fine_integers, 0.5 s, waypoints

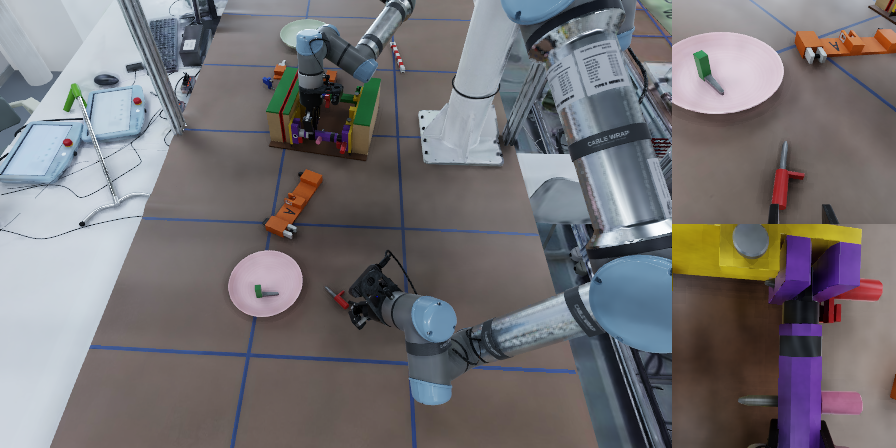R 500 62 64, -2 21 -98, 18 96 20, 31. L 344 668 84, 43 -47 -77, -62 -77 13, 36. Camera 377 1112 1026, 3 -58 -82, -100 -4 0
49990,6161,6392,-2699,-30758,-3222,3109,34368,66828,8356,25410,-8279,8393,3579

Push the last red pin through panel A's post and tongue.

49973,6171,6393,-2696,-30768,-3232,2,34493,68789,6732,24798,-10520,9573,3616
